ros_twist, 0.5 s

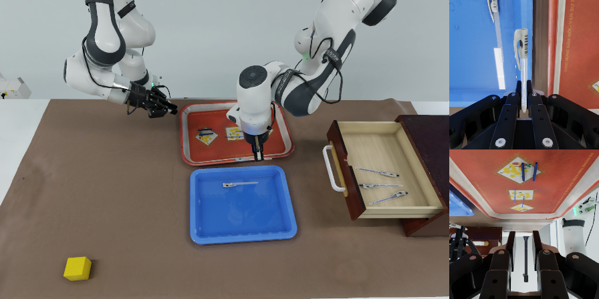R 351 -188 159, -8 83 -56, -99 -10 0, 20. L 520 102 100, 1 15 -99, -100 -3 -2, 9. Camera 1049 -38 875, -59 3 -81, 2 100 2

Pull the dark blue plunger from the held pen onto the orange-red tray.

right_twist: {linear: {x: 0.000, y: 0.000, z: 0.000}, angular: {x: 0.00, y: 0.00, z: 0.00}}
right_gripper: {position: 0.020}
left_twist: {linear: {x: 0.081, y: -0.046, z: -0.062}, angular: {x: -0.19, y: -0.01, z: -0.02}}
left_gripper: {position: 0.000}
